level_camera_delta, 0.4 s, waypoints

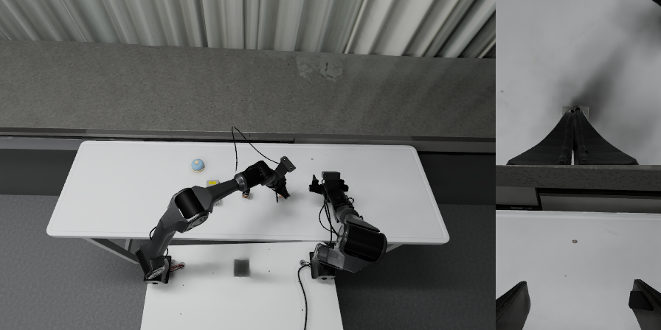R 304 928 487, 0 47 88, 100 0 0, 69. L 134 930 455, 40 88 26, 54 0 -84, 0. Camera 1029, 0 86 51, 100 0 0

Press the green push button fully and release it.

R500500500500500500501 L499511499499500501500
